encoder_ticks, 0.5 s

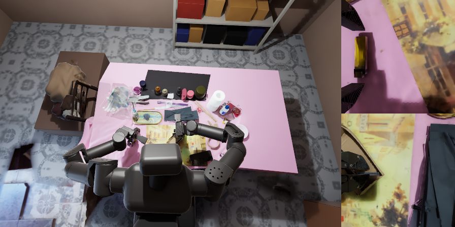R joints -57 -40 94 -104 -135 24 -68, 304 -98 25, 0 1 -100, 14 -99 -1, 11. L joints -16 59 -61 -121 -41 37 -69, 269 244 4, 0 0 -100, -94 34 0, 102. Camera 45 -43 1295, 33 2 -94, 6 -100 0
1397,1589,3116,864,512,2326,1276,11,1866,2723,1355,671,1581,2470,1259,102

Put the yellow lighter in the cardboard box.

1375,1564,3100,811,473,2325,1235,14,1865,2723,1355,672,1581,2469,1259,69
